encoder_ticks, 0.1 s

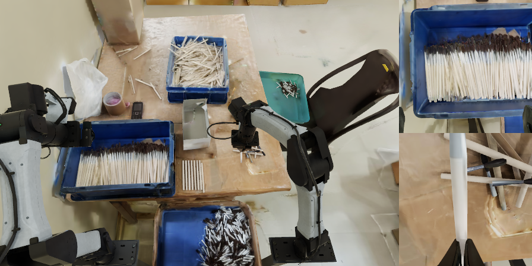R joints 25 122 96 -65 0 29, 367 -160 92, -1 0 -100, -8 -100 0, 6. L joints 13 76 98 -84 6 11, 270 376 355, 48 0 -88, 2 -100 1, 98. Camera -112 26 950, 55 -2 -84, -2 -100 1
2329,3434,3141,1311,2044,2383,6,2199,2915,3168,1088,2119,2169,98

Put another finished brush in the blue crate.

2349,3396,3126,1321,1987,2390,2,2199,2915,3168,1088,2119,2169,98
